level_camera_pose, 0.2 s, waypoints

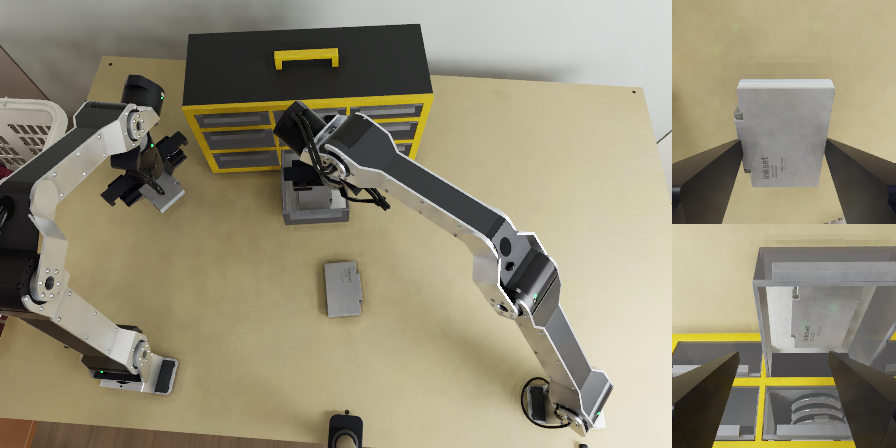R 2 681 382, -3 91 40, -100 0 -6, 71. L -334 735 399, -20 97 16, -65 -1 -76, 59. Camera 794, 0 92 40, 100 0 0
R501670346497591540400500494071 L417684350480597516435499424059

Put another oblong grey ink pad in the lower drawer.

R510668343497591541400499494072 L421679345482597518429500429053
